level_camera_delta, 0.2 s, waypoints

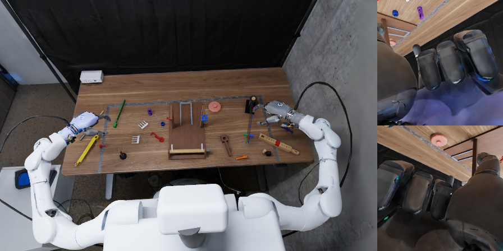R 360 1030 620, -39 91 14, 25 25 -94, 53, tips -66 -136 238, -64 -200 238, -27 -148 137, -6 -149 133, 15 -156 127. L -408 1031 560, 37 91 20, 10 -25 96, 52, tips -58 143 231, -60 206 231, -23 156 128, -4 159 124, 14 165 116. Camera 1304, 0 87 48, 100 0 0

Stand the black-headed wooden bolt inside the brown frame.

R500500500500500500499 L500502499500500500499
